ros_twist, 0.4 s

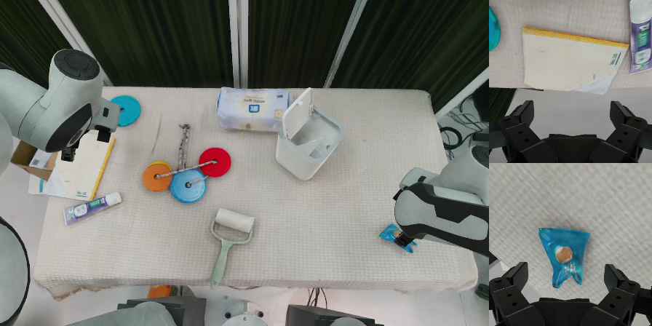R 288 -394 75, -19 -1 -98, 73 -67 -14, 83. L 437 480 168, -3 47 -88, -100 -6 0, 85. Camera 113 18 871, 38 3 -92, 7 -100 0

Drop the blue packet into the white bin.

right_twist: {linear: {x: -0.011, y: 0.000, z: -0.059}, angular: {x: 0.00, y: -0.01, z: 0.00}}
right_gripper: {position: 0.083}
left_twist: {linear: {x: 0.000, y: 0.000, z: 0.000}, angular: {x: 0.00, y: 0.00, z: 0.00}}
left_gripper: {position: 0.085}
